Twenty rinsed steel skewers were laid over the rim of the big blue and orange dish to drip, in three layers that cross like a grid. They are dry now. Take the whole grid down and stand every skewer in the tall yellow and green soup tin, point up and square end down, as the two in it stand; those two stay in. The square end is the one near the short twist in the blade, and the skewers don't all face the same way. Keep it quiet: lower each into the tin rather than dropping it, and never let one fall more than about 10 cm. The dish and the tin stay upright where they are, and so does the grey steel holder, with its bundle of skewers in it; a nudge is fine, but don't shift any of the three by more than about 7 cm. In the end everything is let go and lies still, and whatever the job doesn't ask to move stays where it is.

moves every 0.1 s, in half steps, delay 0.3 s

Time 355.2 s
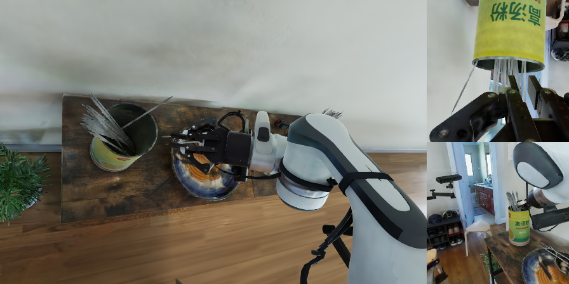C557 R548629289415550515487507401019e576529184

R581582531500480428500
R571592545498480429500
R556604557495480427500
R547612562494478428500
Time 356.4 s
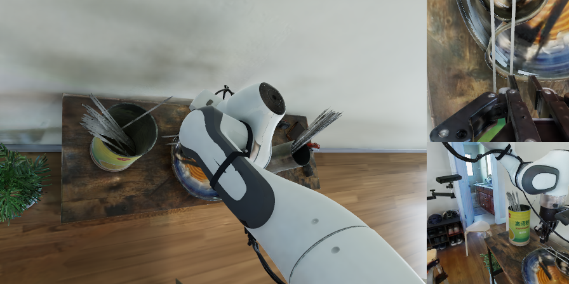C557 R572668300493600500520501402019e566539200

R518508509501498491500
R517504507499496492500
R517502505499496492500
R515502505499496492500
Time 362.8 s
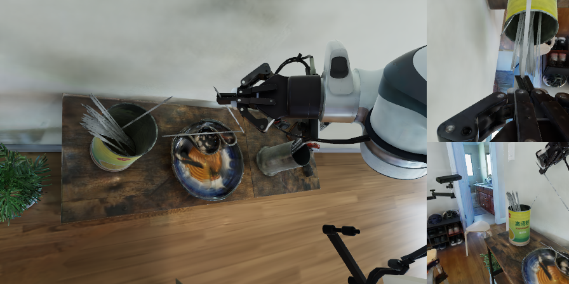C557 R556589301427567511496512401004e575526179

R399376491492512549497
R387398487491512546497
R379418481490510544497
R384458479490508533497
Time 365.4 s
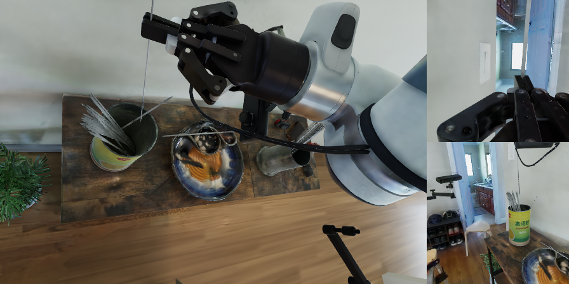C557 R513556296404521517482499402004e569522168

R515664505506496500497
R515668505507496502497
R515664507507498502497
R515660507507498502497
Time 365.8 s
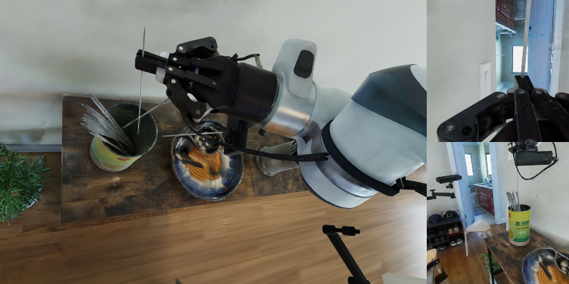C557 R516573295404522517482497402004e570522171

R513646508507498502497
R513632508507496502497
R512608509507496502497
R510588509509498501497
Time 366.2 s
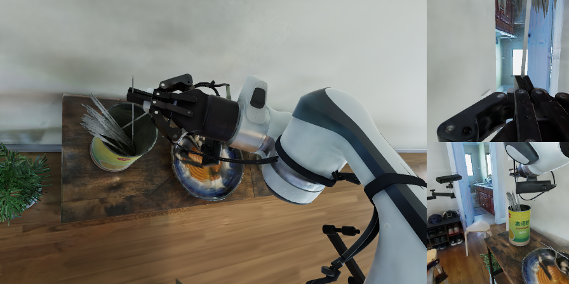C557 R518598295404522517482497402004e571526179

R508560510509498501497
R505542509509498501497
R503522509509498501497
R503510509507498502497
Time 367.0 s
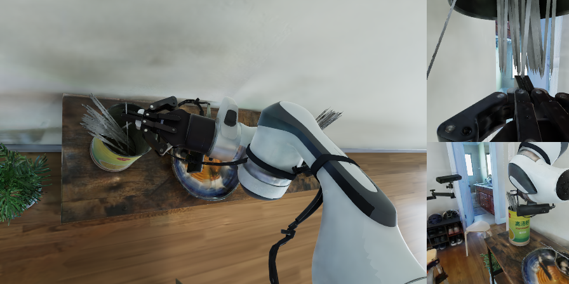C557 R520618294404522517482497402004e573531189

R501504508507498502497
R500502506
R498500507
R498496505
R497496503
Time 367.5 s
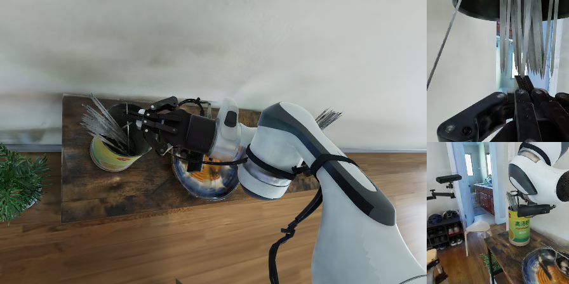C557 R520618295404522517482499402004e573531189

R497496499
R499496498
hold
hold
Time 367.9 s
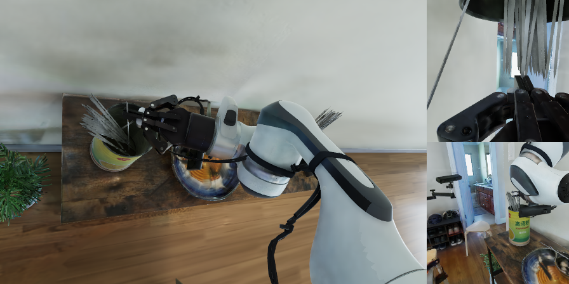C557 R520619296404522517482500402004e574532190

hold
hold
hold
R499500498499500498515
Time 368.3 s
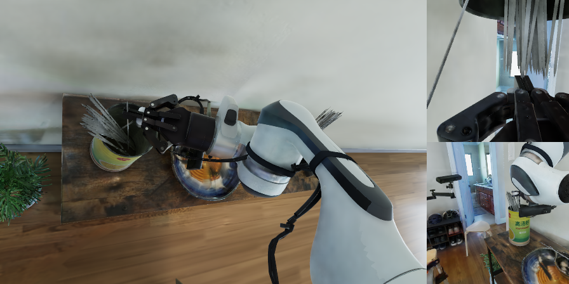C557 R520618296404521517483500401004e574532190

R499500498499500498515
R499500498499500498515
R499500498499500498506
hold
hold
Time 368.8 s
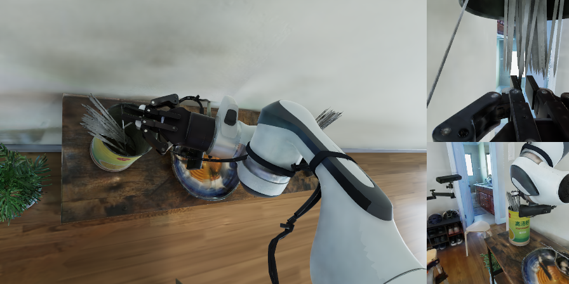C557 R520618296404521517483500401016e574532190

hold
hold
hold
hold
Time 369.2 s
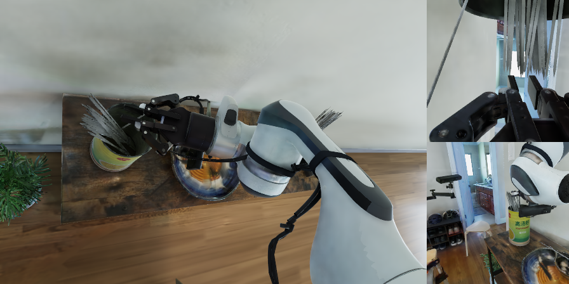C557 R520618296404521517483500401019e574532190

hold
hold
hold
R513500495
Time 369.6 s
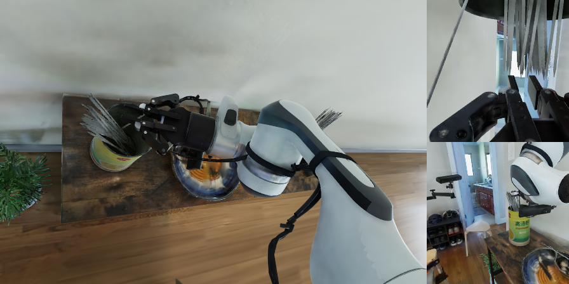C557 R520618296404521517483500401019e574532190

R527500493
R564502488499498492500
R598504484498498484500
R620510485501496466500
R626514489502494451500
R617526501502492440500
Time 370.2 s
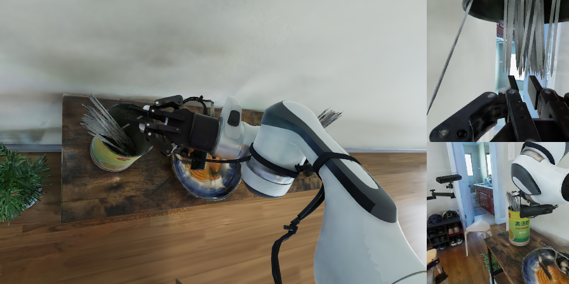C557 R524619295404524516483501401019e574531189

R606536511502490434500
R592554520502488434500
R584570528499488432500
R573586533497486433500
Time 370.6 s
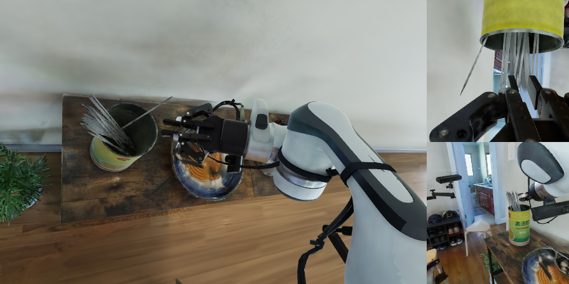C557 R543623293413547514488507401019e576529186

R566598538497484433500
R558610545496484434500
R552618550493484432500
R541626549491482433500
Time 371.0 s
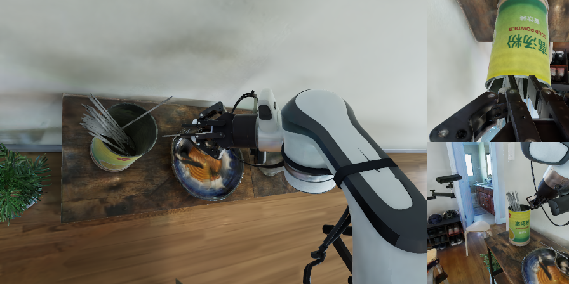C557 R555630296432572511497511401019e575529185

R533630550489482434500
R521632548490482436500
R515634543488484436500
R504628535490488453500
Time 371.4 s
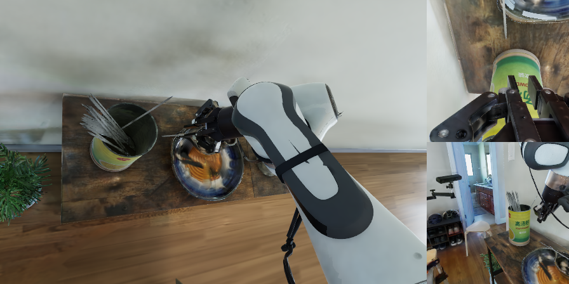C557 R564645301465594504512509401019e570533192

R495622527492494467500
R496596518495498480500
R501574510496500489500
R508550506495502493500
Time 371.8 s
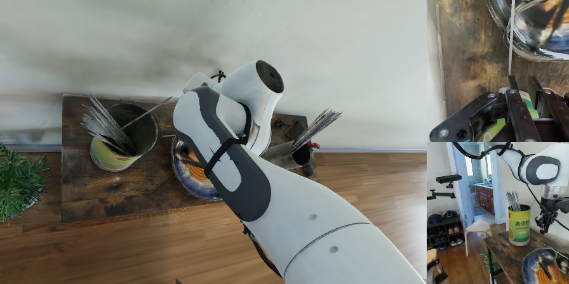C557 R565660305491600499521501402019e564540200

R510538505496502495500
R511530502496504495500
R509528501496504495500
R509526501
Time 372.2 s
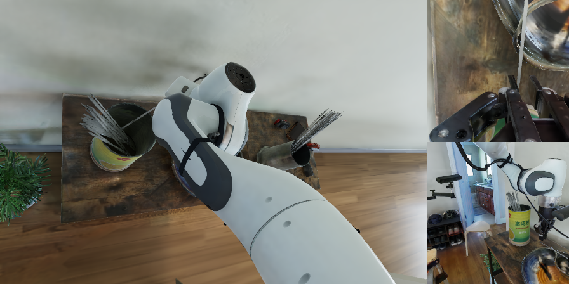C557 R562671307498600498524498403019e561546206

R509524501
R509524501
R508524499
R506522500
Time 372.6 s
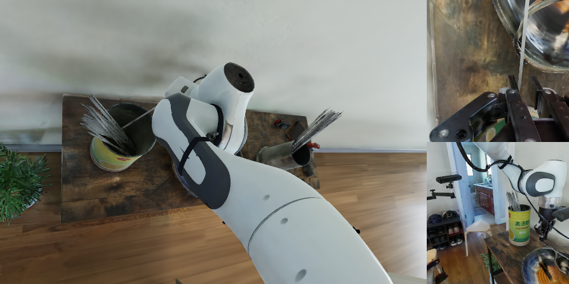C557 R563672307498600498523498403019e561546207

R502516499
R500506500
hold
R500494500
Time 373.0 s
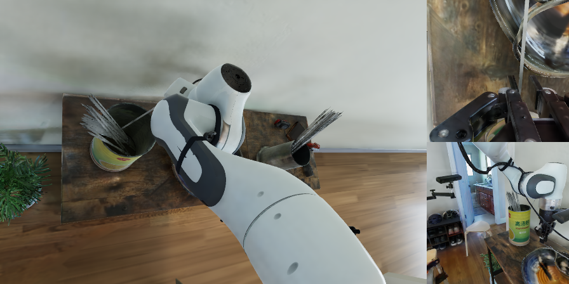C557 R564675307500600496522497403019e560548208

R501494497
R501496496
R500498494
R500498494
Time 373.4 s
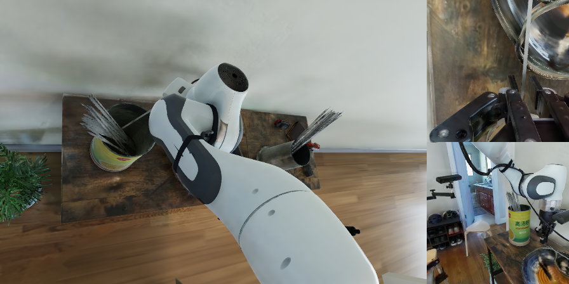C557 R564675308500600496522496402019e560549208

R500498494
R500498494
R501498496
R499498496
R499496496
R499496498
R499496498
R499496498
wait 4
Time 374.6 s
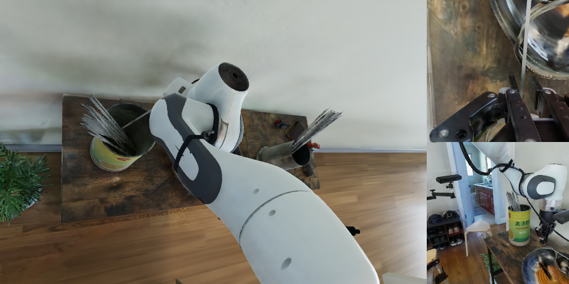C557 R564675307500600496522496402019e560548208

R499508498
R499516498
R499520496
R499524496
R498524501
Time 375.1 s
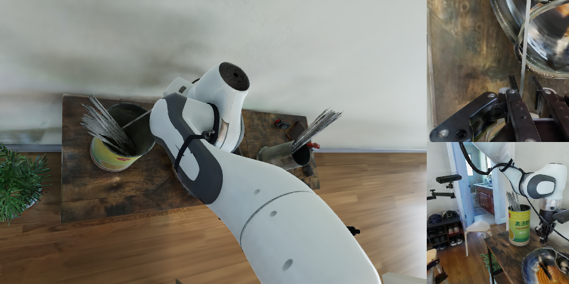C557 R564675307500600496522496402019e560548208

R499524503
R498520507
R499518509
R498516511
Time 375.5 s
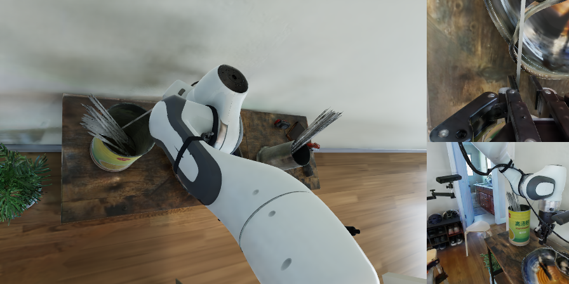C557 R564676306500600495522495403019e560548208

R498516513
R498516513
R498516513
R500516511
R501512508
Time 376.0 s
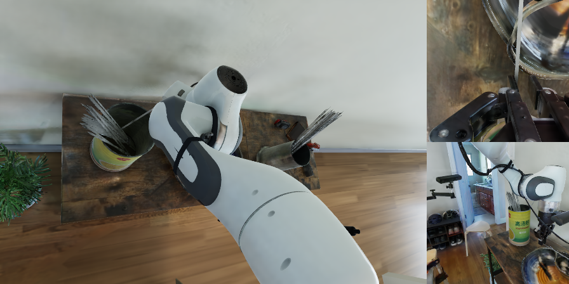C557 R564677305500600494522494403019e560548208

R500508506
R501506504
R501506504
R503506503
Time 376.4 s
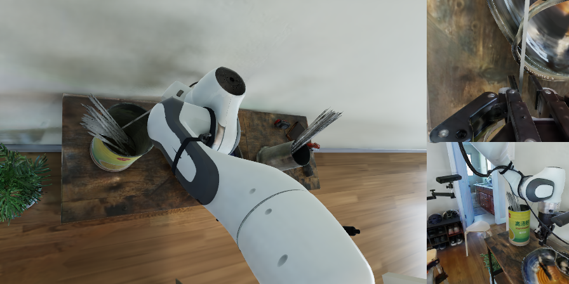C557 R563678306500600496522496402019e560549209

R503506503501498502481
R503506503501498502481
R503506503500498500483
R501502502500498500493
